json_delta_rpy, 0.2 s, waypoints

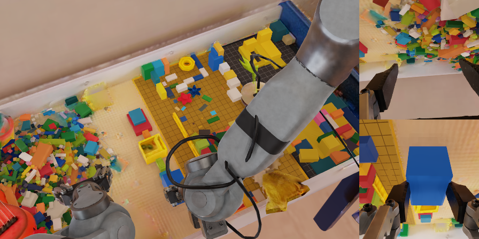R 432 31 64, 50 2 -87, 2 100 3, 42. L 530 222 123, 76 2 -64, -2 100 0, 71. Camera 65 198 952, 50 -23 -83, -42 -91 0

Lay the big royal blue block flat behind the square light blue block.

{"right": {"position": {"x": -4.0, "y": -0.3, "z": -12.2}, "rotation": {"roll": -1.2, "pitch": -0.5, "yaw": 1.2}, "grip": 0.00}, "left": {"position": {"x": -0.2, "y": -0.3, "z": 0.2}, "rotation": {"roll": 0.0, "pitch": -0.2, "yaw": -0.6}, "grip": 0.72}}
